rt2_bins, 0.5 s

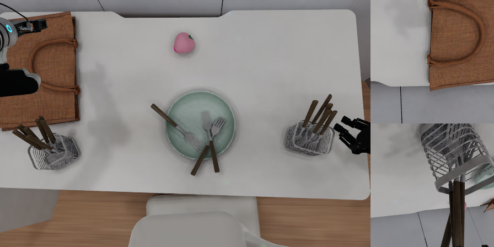R 279 -341 190, 66 66 -37, -61 75 26, 26. L 506 389 303, 58 20 -79, -11 98 17, 61. Camera 158 -9 889, 18 6 -98, -1 -100 -6

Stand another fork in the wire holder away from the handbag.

0 128 129 174 128 128 128 143 128 128 128 128 128 128 0
